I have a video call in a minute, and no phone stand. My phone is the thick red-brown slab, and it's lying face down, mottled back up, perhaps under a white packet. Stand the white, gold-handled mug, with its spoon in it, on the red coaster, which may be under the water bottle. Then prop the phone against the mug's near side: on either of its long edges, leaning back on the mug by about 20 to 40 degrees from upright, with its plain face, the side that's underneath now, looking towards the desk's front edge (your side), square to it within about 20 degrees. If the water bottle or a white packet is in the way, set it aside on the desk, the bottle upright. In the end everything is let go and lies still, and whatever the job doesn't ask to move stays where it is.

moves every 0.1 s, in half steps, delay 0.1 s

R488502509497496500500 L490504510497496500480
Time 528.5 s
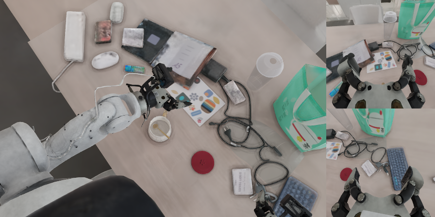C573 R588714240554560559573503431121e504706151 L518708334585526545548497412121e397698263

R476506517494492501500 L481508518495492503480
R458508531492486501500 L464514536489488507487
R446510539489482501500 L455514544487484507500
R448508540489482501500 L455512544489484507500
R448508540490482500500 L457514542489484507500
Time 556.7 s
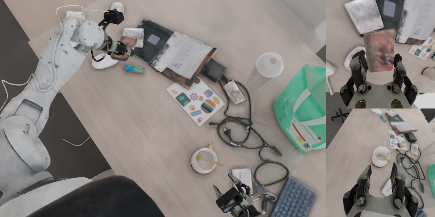C573 R547725259454544577577477559056e559663140 L463736380541588522586470458075e397688299

R512456491504486478500 L536486444495522491490
R515454491504488478500 L539484444496522489490e476486499
R513452490504486478500 L543484439495524486490e470480502
R512454491504486478500 L534488443495524491490
R510458497504486478500 L537488443496522489490
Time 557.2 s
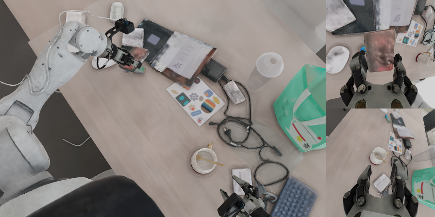C573 R549714257454551573563461567056e560658137 L473731366554584508572460443075e391685298

R506462502504486478500 L541486441495524486490
R506464505506488479500 L540490440494522488490e480480510
R500474516504486478500 L541494441496522489490e478476516
R495484526504486478500 L537498440496524492490
R488488534505486481500 L539498437494522488490
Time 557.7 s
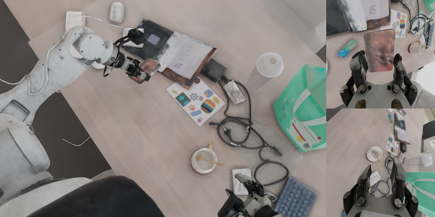C573 R550707258455557569546448572056e561655139 L483728351563578494554451432075e389683299

R488494539503486480500 L543496442494522488490
R487498543503486477500e518492545 L545494439495524486490e502492514
R487500543504486478500e518488545 L544494441495522486490e501488518
R487502543504486478500 L538498441496522489490
R487502546504486478500 L544498438494524488490
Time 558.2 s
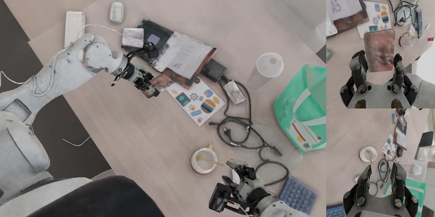C573 R547705268458563566526439575056e565654148 L493727336568570478534443425075e390683301

R485500544503486480500 L544494443494522488490
R482500542503486480500 L543494442494522488490e520502513
R481502541502486478500 L544494441494524485490e520500516
R481504541503486480500e512480550 L542496444494522488490
R479502540503486480500e509476550 L543496445494522488490
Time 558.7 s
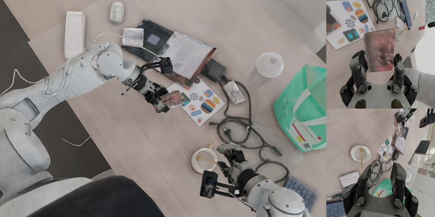C573 R542705279462568563505433574056e568654160 L504726321569561461511438423075e395684303

R480504538503486477500 L545494439494524485490
R478502538504486478500 L542494444494520488490
R487502523501492488500 L526496467497512495490e516498512
R489502517500494490500 L521496473498510493490e513494515
R492502519501494488500e503478528 L521498473498512493490
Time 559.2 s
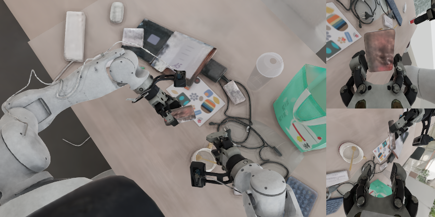C573 R537705287467572561487432572056e569650170 L513724309567553448493435425075e402687304

R486502522501492488500e502474530 L522498469495512493490
R493502515500494490500 L521496476497508495490
R495502513501494493500 L516498480498506496490
R497502510501496493500 L512498484498506496490e510496510
R495502509501498496500 L510500487498506496490e507492513
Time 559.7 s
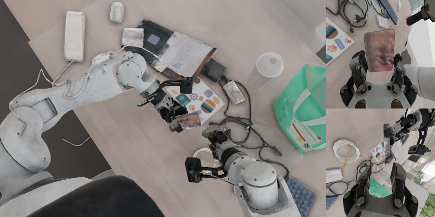C573 R535705291469573560478433571056e569647175 L517724303565549442484434427075e406688305

R497504508501498496500 L509500489
R497504508501496496500e502480514 L509498489498504499490
R497504508501498496500e500478516 L510498487498506496490
R501502506499498494500 L510498490498504496490
L505500494
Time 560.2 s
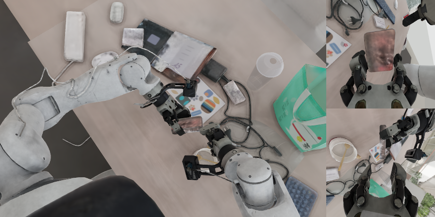C573 R534705293471574561474433569056e569644178 L519724301563547439479434428075e408687307

hold
hold
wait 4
R495512509
R492524519
R489534524
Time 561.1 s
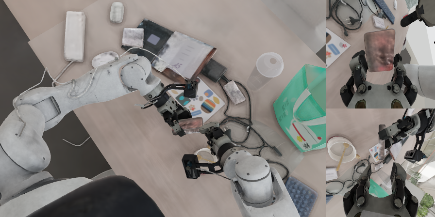C573 R533707294471574560473433569056e569644180 L519724300563547438479434428075e408687307

R488534521
R490528520
R490524515
R493520512
R494516511
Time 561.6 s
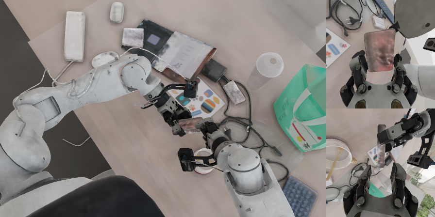C573 R531713299471574560473433569056e567647186 L519724300563547438479434428075e408687307

R495514509
R495512509
R495514506
R497512508
R496510505
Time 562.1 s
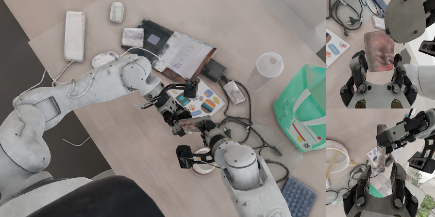C573 R530716301471574560473433569056e566649188 L519724300563547438479434428075e408687307

R498506503
R497504500
hold
hold
R500502500500500500460
R500502500500500500460
